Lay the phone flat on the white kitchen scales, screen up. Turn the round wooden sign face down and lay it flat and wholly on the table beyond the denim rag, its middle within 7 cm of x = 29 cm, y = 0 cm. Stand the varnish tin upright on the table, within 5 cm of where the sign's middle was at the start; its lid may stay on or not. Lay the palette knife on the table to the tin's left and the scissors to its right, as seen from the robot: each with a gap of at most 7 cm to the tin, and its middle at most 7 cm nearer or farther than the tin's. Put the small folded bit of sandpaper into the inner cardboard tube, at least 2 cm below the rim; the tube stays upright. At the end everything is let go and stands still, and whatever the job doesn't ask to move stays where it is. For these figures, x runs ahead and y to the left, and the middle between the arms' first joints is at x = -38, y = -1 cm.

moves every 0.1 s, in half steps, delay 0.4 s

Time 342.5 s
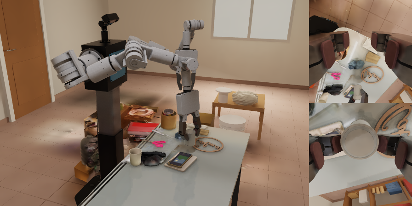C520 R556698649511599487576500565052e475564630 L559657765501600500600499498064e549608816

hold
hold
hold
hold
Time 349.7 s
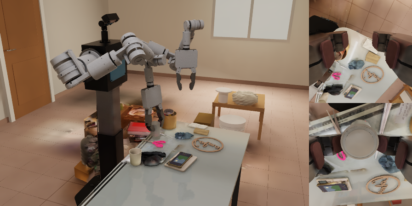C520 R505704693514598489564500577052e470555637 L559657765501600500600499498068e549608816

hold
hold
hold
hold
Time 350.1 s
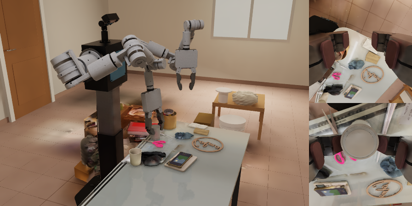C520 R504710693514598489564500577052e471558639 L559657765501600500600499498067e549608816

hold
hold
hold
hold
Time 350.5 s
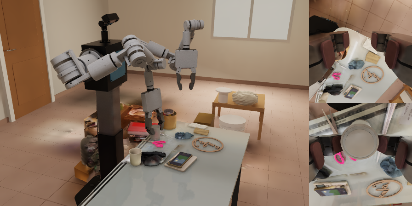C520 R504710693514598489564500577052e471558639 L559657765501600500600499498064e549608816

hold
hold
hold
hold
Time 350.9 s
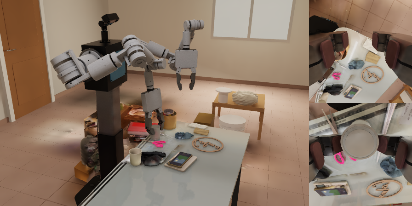C520 R504710693514598489564500577052e471558639 L559657765501600500600499498066e549608816

hold
hold
hold
hold
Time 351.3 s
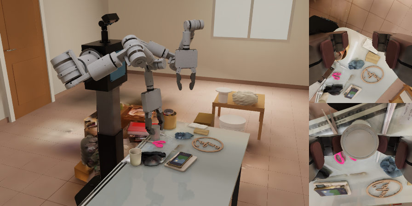C520 R504710693514598489564500577052e471558639 L559657765501600500600499498068e549608816

hold
hold
hold
hold
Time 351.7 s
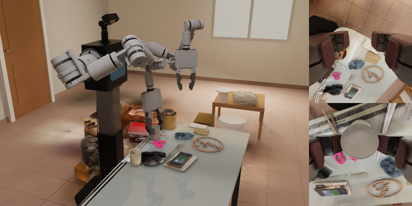C520 R504710693514598489564500577052e471558639 L559657765501600500600499498066e549608816

hold
hold
hold
hold
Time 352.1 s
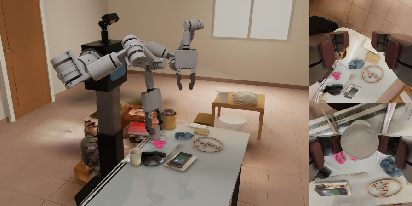C520 R504710693514598489564500577052e471558639 L559657765501600500600499498064e549608816

hold
hold
hold
hold
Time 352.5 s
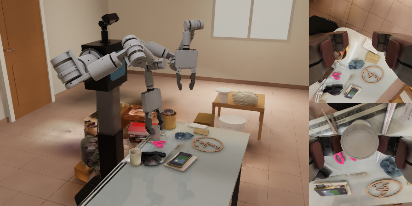C520 R504710693514598489564500577052e471558639 L559657765501600500600499498066e549608816

hold
hold
hold
hold
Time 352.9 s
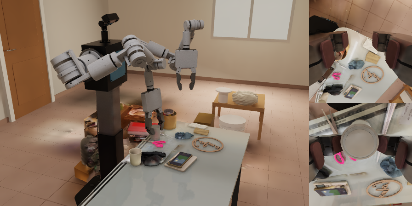C520 R504710693514598489564500577052e471558639 L559657765501600500600499498068e549608816

hold
hold
hold
hold
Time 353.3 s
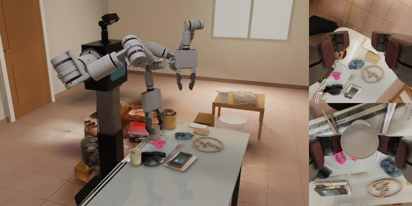C520 R504710693514598489564500577052e471558639 L559657765501600500600499498066e549608816

hold
hold
hold
hold
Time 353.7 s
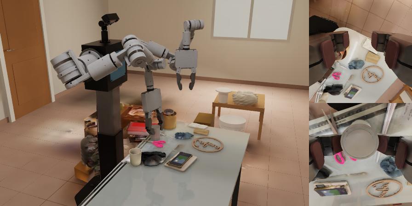C520 R504710693514598489564500577052e471558639 L559657765501600500600499498064e549608816

hold
hold
hold
hold
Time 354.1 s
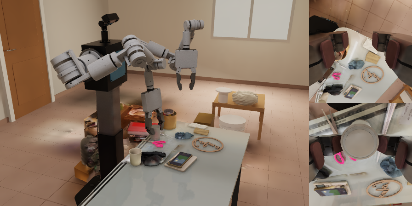C520 R504710693514598489564500577052e471558639 L559657765501600500600499498067e549608816

hold
hold
hold
R500500500500500500540
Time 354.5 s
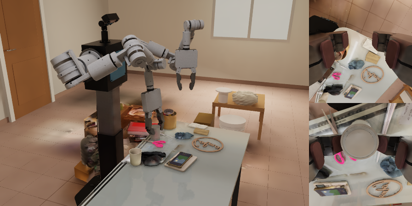C520 R504710693514598489564500577052e471558639 L559657765501600500600499498068e549608816

R500500500500500500540
R499500498500500500526
R500500500500500500515
R500500500500500500505
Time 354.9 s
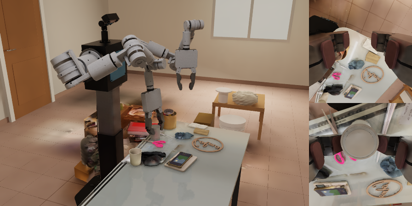C520 R504710693514598489564500577063e471558639 L559657765501600500600499498065e549608816

hold
hold
hold
hold
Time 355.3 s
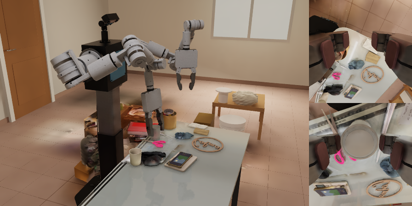C520 R505710693514598489564500577101e471558639 L559657765501600500600499498064e549608816

hold
hold
hold
hold
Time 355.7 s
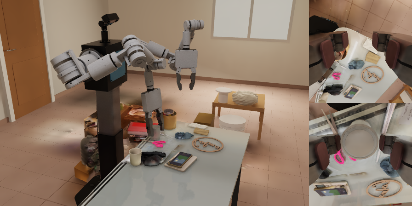C520 R505710693514598489564500577101e471558639 L559657765501600500600499498067e549608816

hold
hold
hold
hold
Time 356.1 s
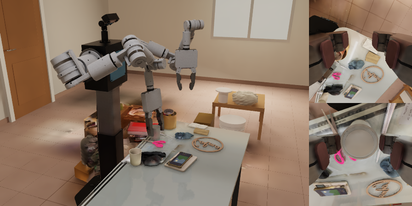C520 R505710693514598489564500577101e471558639 L559657765501600500600499498068e549608816

hold
hold
hold
hold
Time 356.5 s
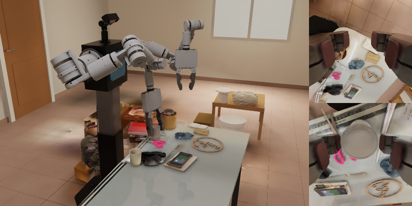C520 R505710693514598489564500577101e471558639 L559657765501600500600499498065e549608816

hold
hold
hold
hold
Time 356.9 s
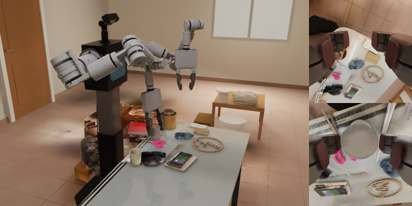C520 R505710693514598489564500577101e471558639 L559657765501600500600499498064e549608816

hold
hold
hold
hold
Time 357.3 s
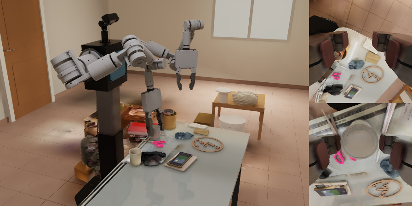C520 R505710693514598489564500577101e471558639 L559657765501600500600499498067e549608816

hold
hold
hold
hold
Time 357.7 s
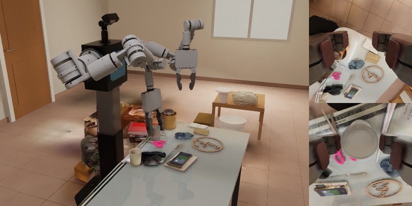C520 R505710693514598489564500577101e471558639 L559657765501600500600499498068e549608816

hold
hold
hold
hold
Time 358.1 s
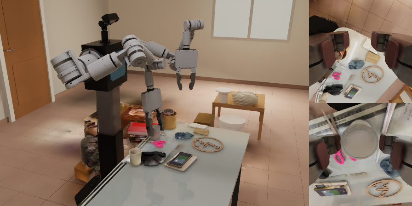C520 R505710693514598489564500577101e471558639 L559657765501600500600499498065e549608816

hold
hold
hold
hold
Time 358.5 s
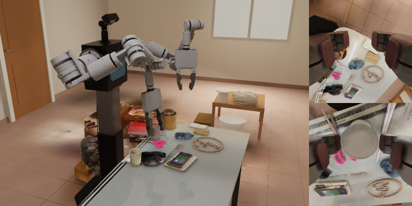C520 R505710693514598489564500577101e471558639 L559657765501600500600499498064e549608816

hold
R498476501
R498454501
R499434504
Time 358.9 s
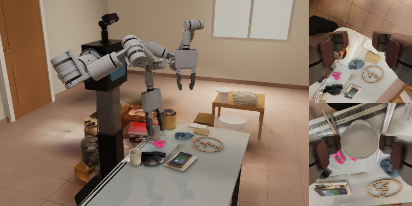C520 R505710693514598489564500577101e471558639 L559657765501600500600499498067e549608816

R499420504
R500420489500498500500
R499424473501496502500
R501452472
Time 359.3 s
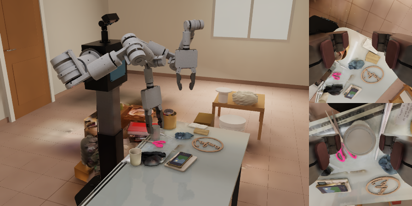C520 R504704694513598489564500577101e470555637 L559657765501600500600499498068e549608816

R503482473502496499500
R501492474
R501492472500496500500e502506465
R501492474e502508465
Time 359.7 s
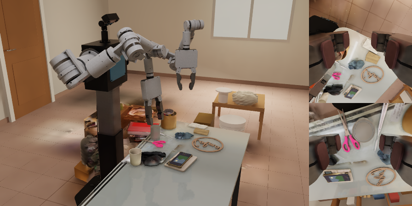C520 R504688690513599489563500578101e466547631 L559657765501600500600499498065e549608816

R498492477501496502500
R501492474
R502494482501498502500
R500494481501496502500
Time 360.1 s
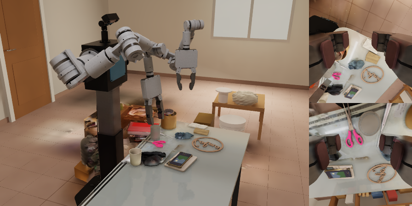C520 R504685684514599490560500580101e466546624 L559657765501600500600499498065e549608816

R500494477
R501494472500496500500
R501494472
R501494474502496499500
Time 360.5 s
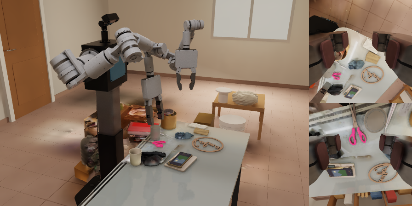C520 R504684680513599491558500581101e465546618 L559657765501600500600499498068e549608816

R501494474503496501500
R501492472501496502500
R500494481
R500496483
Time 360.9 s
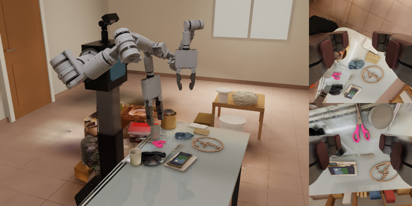C520 R504683674513599491556500583101e464546612 L559657765501600500600499498068e549608816

R502494476500496500500
R501494472
R501494472501496502500
R501492474
